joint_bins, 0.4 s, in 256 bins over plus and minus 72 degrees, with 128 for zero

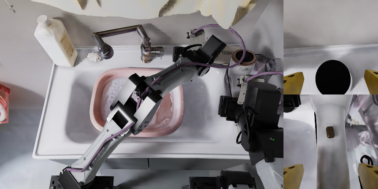R joints -2 45 36 -38 11 1, 243 -269 161, 67 -20 -72, -16 -98 13, 70. L joints -46 150 127 -28 -38 -31, 508 -152 53, 78 6 -62, 2 -100 -8, 78. Camera -2 2 760, 41 4 -91, 1 -100 -4

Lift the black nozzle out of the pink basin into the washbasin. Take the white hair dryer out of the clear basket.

126 134 124 136 126 126 168 130 129 124 132 132 127 193
